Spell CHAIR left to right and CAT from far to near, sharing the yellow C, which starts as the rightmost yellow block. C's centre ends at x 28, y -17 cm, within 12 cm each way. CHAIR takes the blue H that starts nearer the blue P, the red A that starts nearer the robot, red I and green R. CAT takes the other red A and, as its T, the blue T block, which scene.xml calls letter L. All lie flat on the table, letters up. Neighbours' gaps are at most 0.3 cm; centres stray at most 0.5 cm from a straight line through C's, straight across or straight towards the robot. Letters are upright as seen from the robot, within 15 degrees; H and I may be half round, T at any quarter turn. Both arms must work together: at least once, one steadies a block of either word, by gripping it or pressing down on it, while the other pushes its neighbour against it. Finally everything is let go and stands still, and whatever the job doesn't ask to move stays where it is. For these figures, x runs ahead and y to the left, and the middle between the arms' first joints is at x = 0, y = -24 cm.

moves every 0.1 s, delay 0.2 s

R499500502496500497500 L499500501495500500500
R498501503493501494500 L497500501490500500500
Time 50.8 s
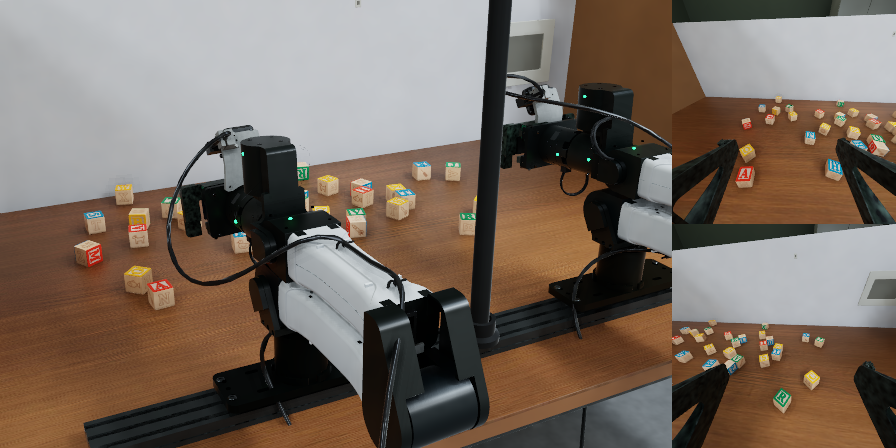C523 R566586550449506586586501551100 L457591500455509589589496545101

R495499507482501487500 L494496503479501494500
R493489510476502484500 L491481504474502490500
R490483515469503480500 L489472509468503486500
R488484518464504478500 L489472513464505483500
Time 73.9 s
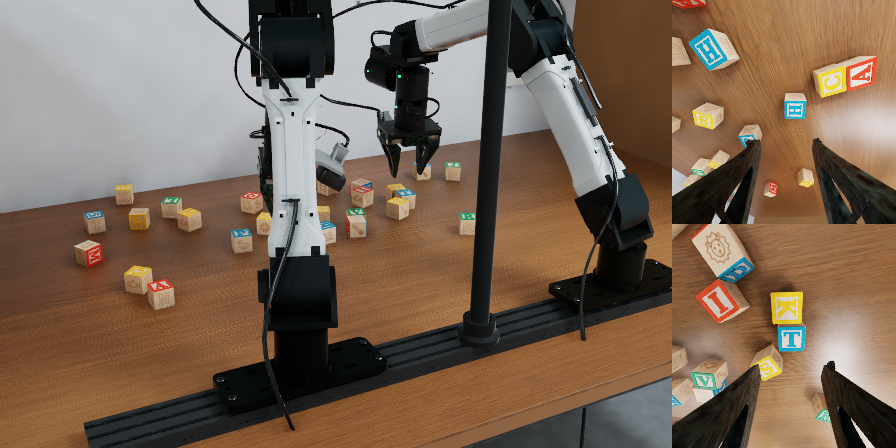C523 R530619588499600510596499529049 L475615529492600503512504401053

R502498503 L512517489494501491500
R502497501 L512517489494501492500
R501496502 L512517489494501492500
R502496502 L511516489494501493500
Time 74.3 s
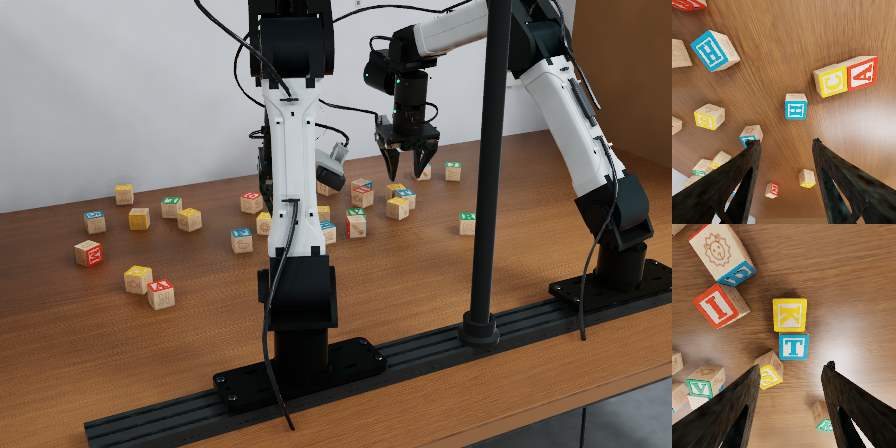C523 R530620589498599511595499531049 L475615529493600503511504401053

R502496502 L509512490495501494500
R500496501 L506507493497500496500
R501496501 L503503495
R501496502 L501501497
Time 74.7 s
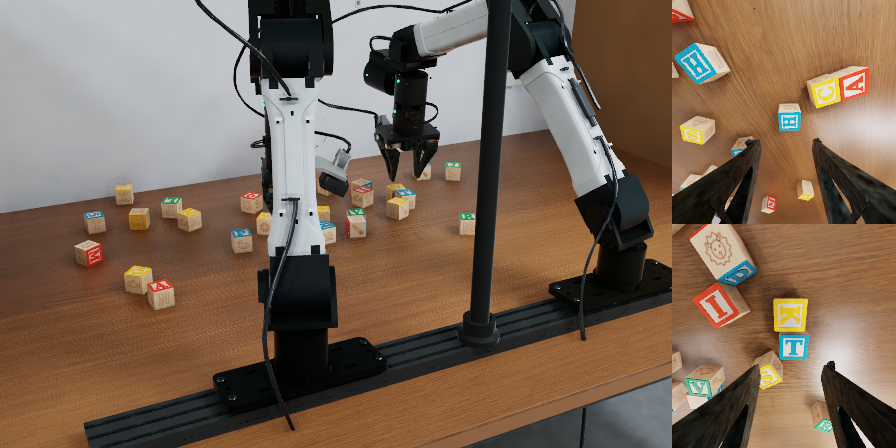C523 R530620589498599511595499532049 L477619527499600499511499401053

R500497501
R499497500
R499497500
R499497500
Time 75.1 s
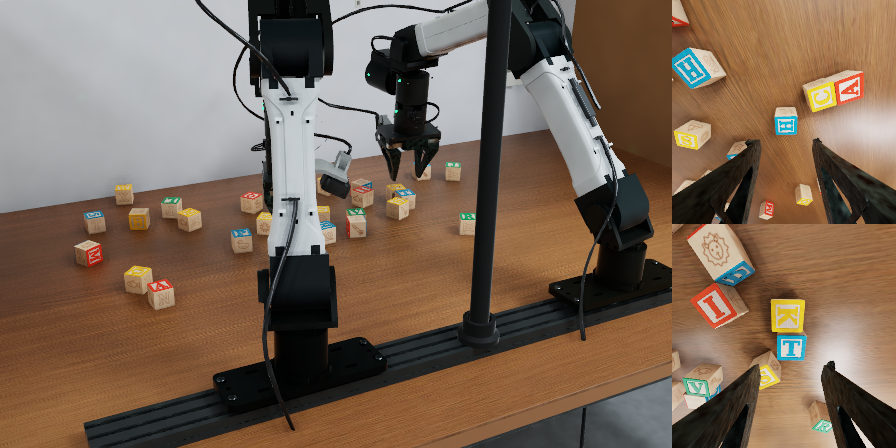C523 R530621589498599510595499533049 L478620526500600498511498401053

R499497500
R500497500
R500497500
R499497500
R499496501
R499496501
R499496501
R499497501
R499497501
R499497501
R499497501
R500498501
R499498501
hold
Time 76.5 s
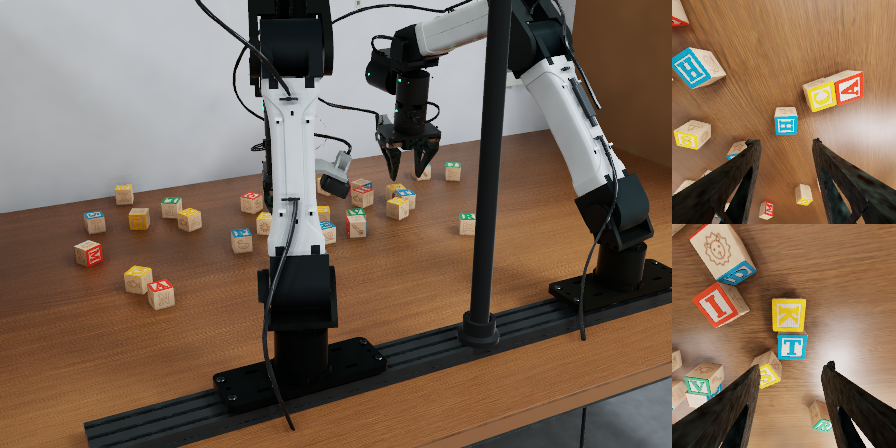C523 R530620589497599510595499533049 L478620526500600498511498401053

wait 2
L499504500
L500508500
L500516498500499501496
L501522498
L501527497
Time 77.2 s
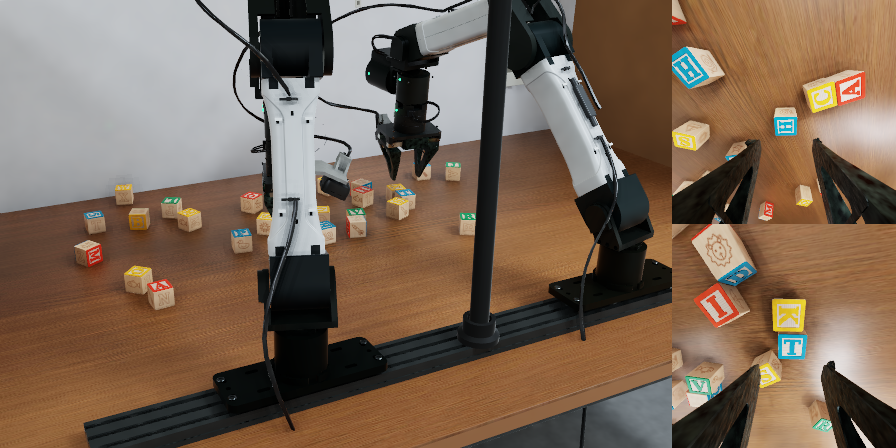C523 R530620589497599510595499533049 L478621526500600499511499401052

L502529498
L502526498497499500500
L502521498497499500500
L501514499
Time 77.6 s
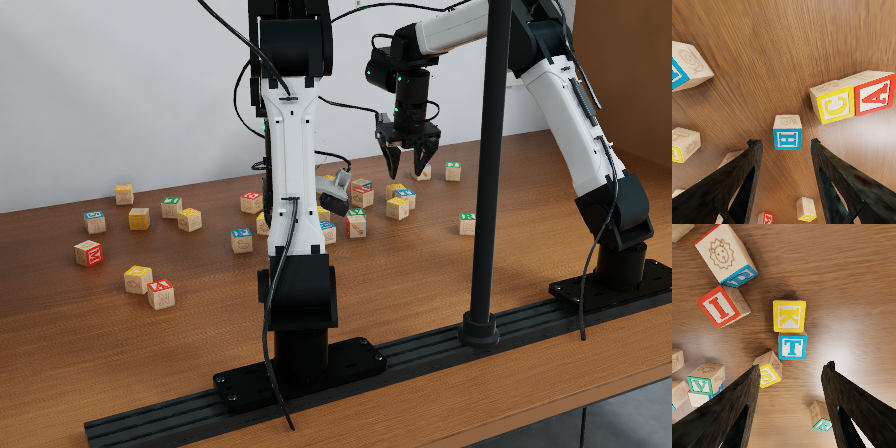C523 R530620590497599511595500533049 L478628526500600500511500401050

L501509499
L502507499
L502507499
L502507499
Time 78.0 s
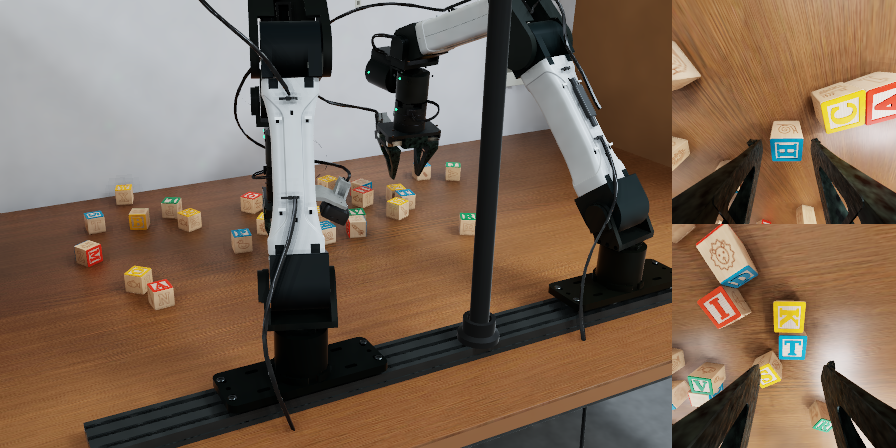C523 R530620590497599511595500533049 L478630526500600499512499401050

L502507499
L501505499
L501503499
hold
hold
